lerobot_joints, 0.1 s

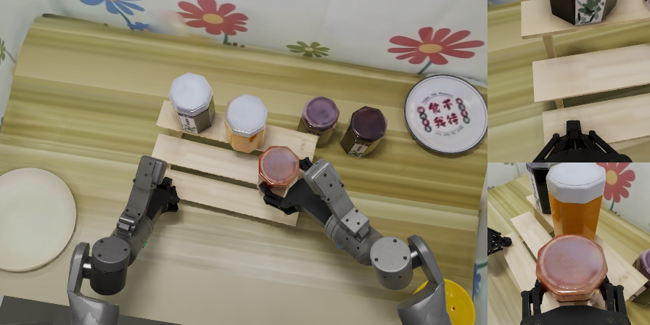R joints -2 24 -31 -111 11 31 18, 400 26 153, 55 71 -43, 79 -61 0, 70. L joints 28 9 -4 -118 -2 42 -13, 377 242 53, 73 -13 -67, -18 -98 0, 0. Camera 169 56 1042, 26 4 -96, 16 -99 0
{"right_j1.pos": -1.9, "right_j2.pos": 23.9, "right_j3.pos": -30.8, "right_j4.pos": -110.9, "right_j5.pos": 11.3, "right_j6.pos": 31.4, "right_j7.pos": 18.3, "right_grip.pos": 97, "left_j1.pos": 27.8, "left_j2.pos": 9.0, "left_j3.pos": -4.0, "left_j4.pos": -118.3, "left_j5.pos": -2.0, "left_j6.pos": 42.0, "left_j7.pos": -12.8, "left_grip.pos": 0}

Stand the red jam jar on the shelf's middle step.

{"right_j1.pos": -1.7, "right_j2.pos": 23.8, "right_j3.pos": -30.9, "right_j4.pos": -109.7, "right_j5.pos": 11.3, "right_j6.pos": 29.5, "right_j7.pos": 18.6, "right_grip.pos": 78, "left_j1.pos": 27.8, "left_j2.pos": 9.0, "left_j3.pos": -4.0, "left_j4.pos": -118.3, "left_j5.pos": -2.0, "left_j6.pos": 42.0, "left_j7.pos": -12.8, "left_grip.pos": 0}
